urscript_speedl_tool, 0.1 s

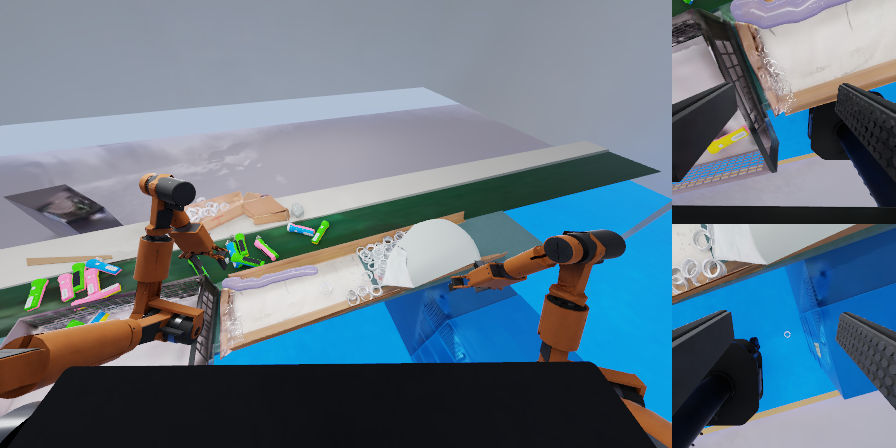R 397 617 320, -2 96 27, 100 3 -2, 72. L -405 605 388, -1 100 -1, 100 1 -1, 72. Base. Camera 950, 0 72 70, 100 0 0

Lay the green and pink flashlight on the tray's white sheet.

speedl(in_tool([0.000, 0.000, 0.000, 0.00, 0.00, 0.00]), a=5) # right
rq_move(2) # right
speedl(in_tool([0.000, 0.000, 0.000, 0.00, 0.00, 0.00]), a=5) # left
rq_move(2) # left
set_base([0.048, 0.008, -0.05])
